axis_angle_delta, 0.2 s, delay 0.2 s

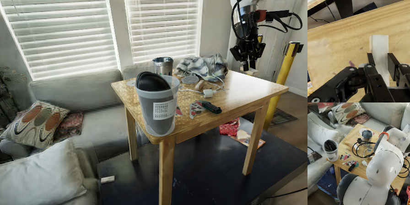R 411 -77 81, -36 21 -91, 50 86 0, 24. Camera 163 590 284, 70 -53 -48, -63 -78 -7

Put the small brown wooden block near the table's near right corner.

position: -1.6 -5.8 -1.0; rotation: 0.09 0.15 0.98 4.7; gripper: 1.4
